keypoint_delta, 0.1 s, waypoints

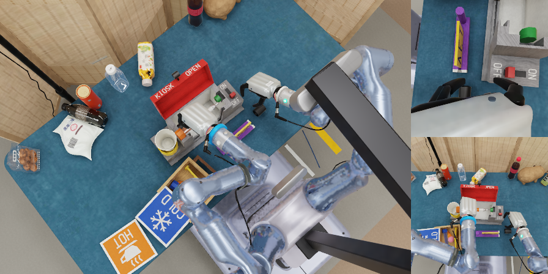R 168 1155 397, -29 91 -30, -70 1 72, 47, tips -1 68 131, 0 135 138, -11 89 83, -29 88 79, -49 93 78. L -27 1056 286, -9 99 12, -62 -15 77, 21, tips 8 72 133, 10 118 139, 16 85 84, 33 86 78, 51 92 73. Camera 1292, 1 98 22, 100 -1 0

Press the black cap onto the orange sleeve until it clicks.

R532531505503500495493499506t500500500i500500500r500500500 L499500500514504483488498515t500500500i500500500r500500500l500500500
